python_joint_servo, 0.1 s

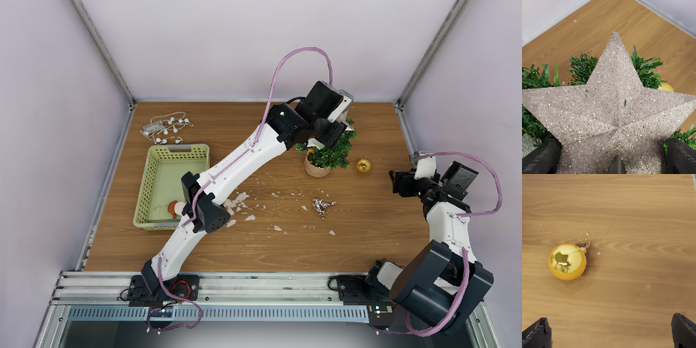R joints -36 67 38 -14 -33 -27, 309 -416 136, 81 8 -59, 9 -100 -1, 64. L joints -53 136 152 -56 -7 -5, 384 -174 274, 56 -55 -62, -70 -71 -1, 58. Camera -112 19 849, 51 0 -86, 0 -100 0
right.servo_j([-0.627, 1.173, 0.655, -0.248, -0.568, -0.465])
right.gripper.move(0.064)
left.servo_j([-0.932, 2.366, 2.658, -0.972, -0.123, -0.080])
left.gripper.move(0.058)

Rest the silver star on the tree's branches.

left.servo_j([-0.932, 2.343, 2.631, -0.945, -0.121, -0.082])
left.gripper.move(0.052)
